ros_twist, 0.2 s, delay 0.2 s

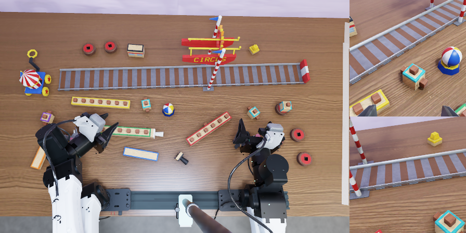R 235 -256 162, 97 -3 -24, -6 -99 -12, 96. L 244 207 159, 72 -60 -36, -64 -76 0, 45. Camera 40 21 912, 28 -2 -96, 0 -100 2

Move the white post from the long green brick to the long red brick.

right_twist: {linear: {x: 0.000, y: 0.000, z: 0.000}, angular: {x: 0.00, y: 0.00, z: 0.00}}
right_gripper: {position: 0.096}
left_twist: {linear: {x: -0.001, y: 0.002, z: -0.075}, angular: {x: 0.30, y: 0.21, z: -0.61}}
left_gripper: {position: 0.045}
